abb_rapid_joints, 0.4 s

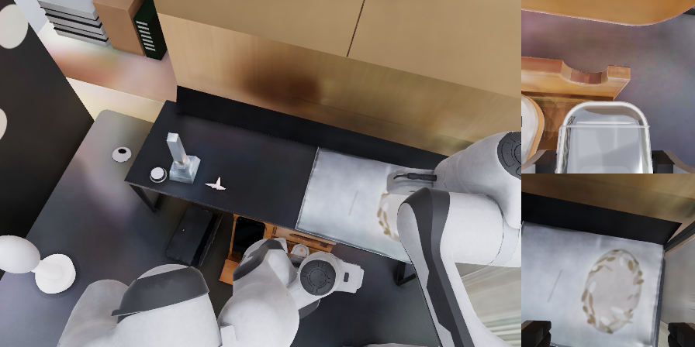R joints -1 -52 1 -152 0 114 45, 330 -313 433, 23 -1 -97, -2 -100 0, 78. L joints -100 26 31 -141 -18 180 -1, 246 -157 91, 29 -19 -94, -18 -97 14, 55. Camera 8 6 1133, 43 2 -90, 8 -100 1
T_ROB_R: MoveAbsJ [-1.1,-52.0,0.6,-152.5,0.2,114.2,45.3], vmax, fine, tool0;
T_ROB_R: g_MoveTo 77.8;
T_ROB_L: MoveAbsJ [-99.7,26.2,30.8,-141.1,-17.8,179.6,-1.3], vmax, fine, tool0;
T_ROB_L: g_MoveTo 54.9;

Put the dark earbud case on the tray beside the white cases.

T_ROB_R: g_MoveTo 78.0;
T_ROB_L: MoveAbsJ [-95.3,24.9,27.5,-143.1,-17.3,183.0,1.2], vmax, fine, tool0;
T_ROB_L: g_MoveTo 50.4;
